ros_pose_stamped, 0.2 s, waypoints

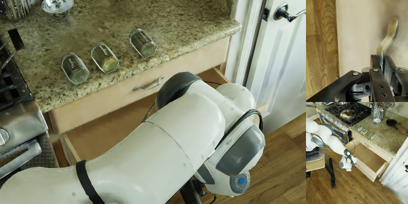R 496 -238 -322, 52 34 -78, 69 38 62, 12. Camera -213 -115 852, 67 -1 -74, -1 -100 0
pose: {position: {x: 0.4962, y: -0.2380, z: -0.3223}, orientation: {x: 0.471, y: 0.819, z: 0.293, w: 0.147}}
gripper: {position: 0.0115}

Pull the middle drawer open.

pose: {position: {x: 0.4370, y: -0.2704, z: -0.3231}, orientation: {x: 0.470, y: 0.826, z: 0.279, w: 0.138}}
gripper: {position: 0.0000}
